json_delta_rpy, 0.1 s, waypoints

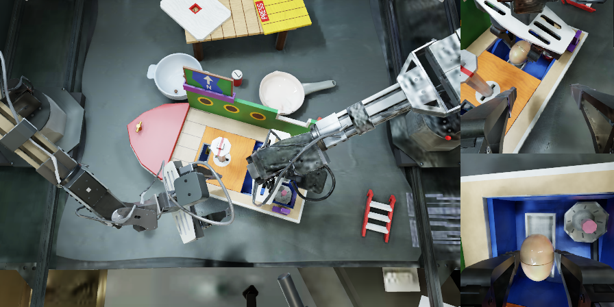R -102 -81 35, 21 -18 -96, -92 29 -26, 41. L -178 31 115, 26 -81 -53, -95 -31 0, 62. Camera -313 20 825, 30 -1 -95, 0 -100 1

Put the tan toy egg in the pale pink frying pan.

{"right": {"position": {"x": -5.0, "y": 0.0, "z": 20.0}, "rotation": {"roll": -0.1, "pitch": 0.0, "yaw": -0.1}, "grip": 0.56}, "left": {"position": {"x": 0.9, "y": 0.1, "z": -0.6}, "rotation": {"roll": -0.2, "pitch": -0.1, "yaw": 0.2}, "grip": 1.00}}
